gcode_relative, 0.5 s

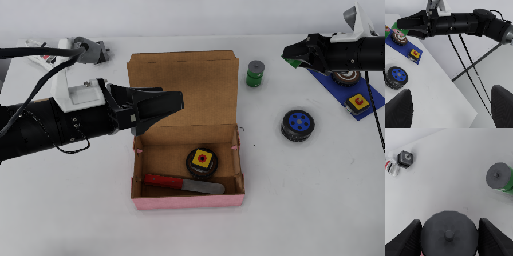R 462 -187 182, 45 70 -55, 14 -66 -74, 38. L 257 50 335, 40 -88 -24, -59 -45 67, 57. Camera 5 1 706, 49 2 -87, 1 -100 -2

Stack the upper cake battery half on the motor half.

T1 G91 G1 X-43.3 Y42.6 Z34.3 A11.4 B15.1 C-6.5 S0.0
T2 G91 G1 X1.0 Y0.5 Z-0.2 A-0.3 B0.1 C0.5 S57.0
